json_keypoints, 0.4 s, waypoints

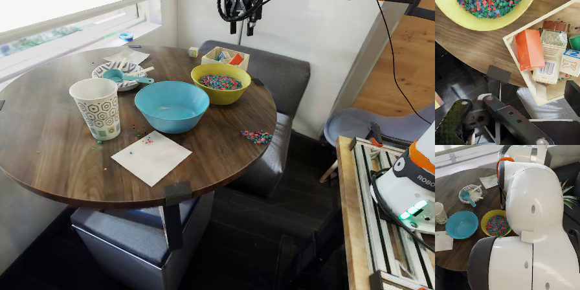R 549 -259 145, -17 12 -98, 83 -51 -21, 75. Camera 372 517 365, 19 -72 -67, -93 -34 10
{"arm": {"points": [569.5, -274.2, 262.2, 509.1, -235.3, 155.0, 588.2, -283.5, 134.9]}}

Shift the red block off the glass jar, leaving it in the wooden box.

{"arm": {"points": [599.0, -298.7, 189.2, 529.7, -249.8, 97.5, 584.3, -280.0, 66.6]}}
